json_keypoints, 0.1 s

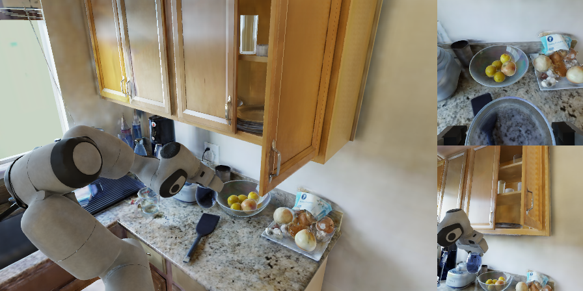R 471 170 349, 64 5 -76, 2 -100 -4, 74. Camera -247 -493 938, 70 59 -40, 64 -77 0
{"arm": {"points": [393.8, 164.0, 440.7, 470.0, 216.4, 351.1, 472.3, 122.9, 347.2]}}

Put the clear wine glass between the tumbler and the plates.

{"arm": {"points": [424.3, 143.6, 502.1, 508.1, 171.4, 410.1, 491.8, 86.5, 410.2]}}
